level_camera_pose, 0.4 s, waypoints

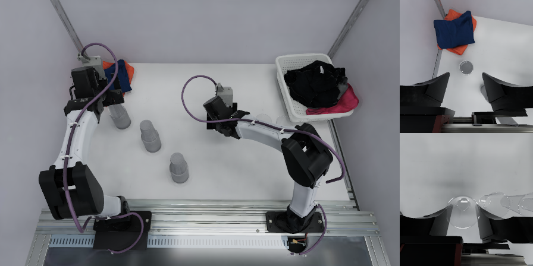R 89 856 526, 2 70 71, 100 -2 0, 65. L -339 730 551, -13 59 79, 99 1 16, 85. Camera 951, 0 88 48, 100 0 0
R522714382502570571600498500065 L415682388487559579599501516085

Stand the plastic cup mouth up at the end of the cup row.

R522722382502571571600498499064 L414697393487559580599500516075
